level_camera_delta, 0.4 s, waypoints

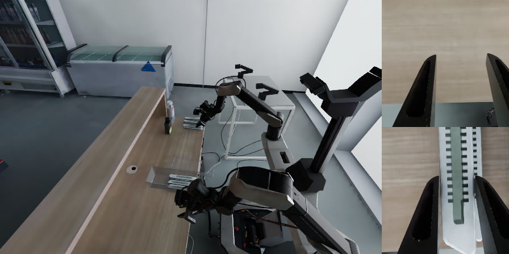R 50 817 1041, -61 78 11, 19 1 98, 23. L -42 728 340, -70 70 12, 17 0 99, 33. Camera 864, 0 62 78, 100 0 0

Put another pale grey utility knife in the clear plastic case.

R475445360499498503477 L500500500500500500501
